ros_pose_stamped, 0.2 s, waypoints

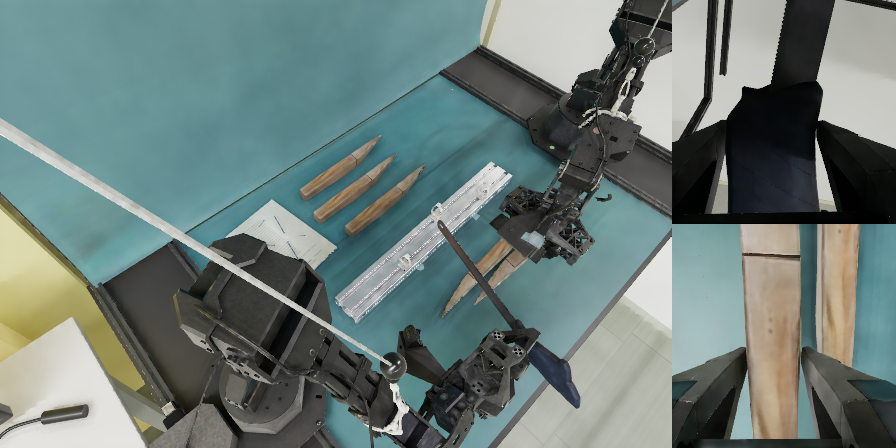R -133 -45 104, 0 -1 -100, 100 -4 0, 27. L -232 158 186, -3 -100 -9, 19 -9 98, 45. Camera -211 496 792, 42 -37 -83, -66 -75 0
right_pose: {position: {x: -0.1332, y: -0.0450, z: 0.1038}, orientation: {x: 0.721, y: 0.693, z: -0.003, w: 0.004}}
right_gripper: {position: 0.0269}
left_pose: {position: {x: -0.2325, y: 0.1575, z: 0.1860}, orientation: {x: 0.734, y: 0.061, z: -0.074, w: 0.672}}
left_gripper: {position: 0.0453}

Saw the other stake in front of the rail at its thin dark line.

right_pose: {position: {x: -0.1110, y: -0.0619, z: 0.1303}, orientation: {x: 0.734, y: 0.679, z: 0.005, w: -0.006}}
right_gripper: {position: 0.0000}
left_pose: {position: {x: -0.2343, y: 0.1279, z: 0.1946}, orientation: {x: 0.733, y: 0.059, z: -0.072, w: 0.674}}
left_gripper: {position: 0.0002}
